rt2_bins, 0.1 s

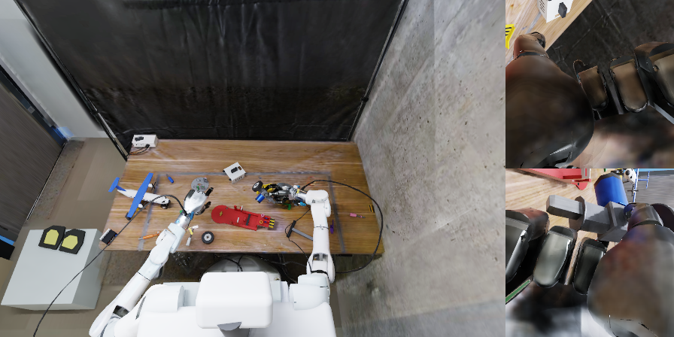R 548 -126 149, -29 96 -4, -69 -18 70, 27, tips -27 -143 238, -27 -181 240, -7 -144 142, 13 -146 138, 32 -150 128. L 495 150 217, 60 -25 -76, 76 -13 64, 45, tips -36 142 233, -37 198 234, -12 152 144, 5 158 133, 24 162 123. Camera -106 -29 1373, 55 -2 -83, -2 -100 2

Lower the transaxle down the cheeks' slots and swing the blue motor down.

0 128 130 128 130 135 129 255 128 128 128 128 128 128 128 128 128 128 128 128 128 128 128 125 118 126 130 121 125 136 128 128 128 128 128 128 128 128 128 128 128 128 128 128 128
